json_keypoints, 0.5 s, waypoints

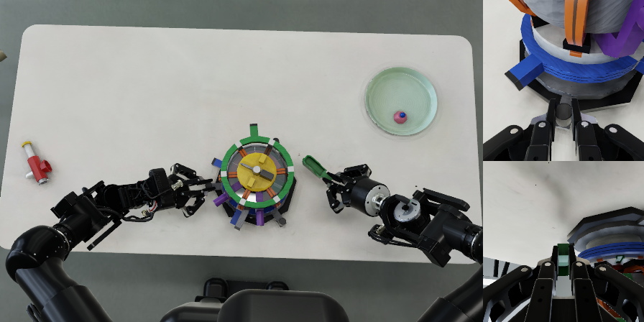R 378 -170 97, 40 51 -76, -79 61 0, 14. L 356 124 45, 29 -76 -59, -93 -35 0, 18. Camera 140 29 1358, 21 1 -98, 5 -100 0
{"right": {"points": [329.8, -231.8, 188.4, 391.0, -180.6, 97.2, 364.1, -159.8, 97.2]}, "left": {"points": [321.1, 214.2, 116.2, 337.6, 116.7, 45.5, 373.5, 130.3, 45.5]}}

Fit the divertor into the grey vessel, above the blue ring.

{"right": {"points": [279.5, -240.9, 201.2, 321.7, -174.6, 110.0, 303.7, -166.0, 110.2]}, "left": {"points": [321.0, 214.0, 116.2, 337.5, 116.6, 45.5, 373.1, 130.1, 45.5]}}
